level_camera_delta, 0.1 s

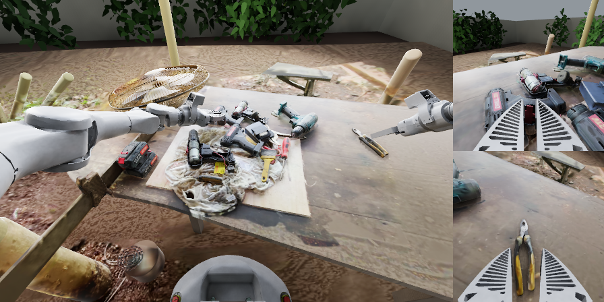R 646 486 586, -2 82 58, 97 -12 21, 57. L -26 507 753, 66 41 63, 69 0 -72, 22. Base. Head 0 45. Camera 559, 0 71 71, 100 0 0

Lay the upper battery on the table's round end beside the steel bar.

R500500500500500500501 L500496500500500500532 B500500500
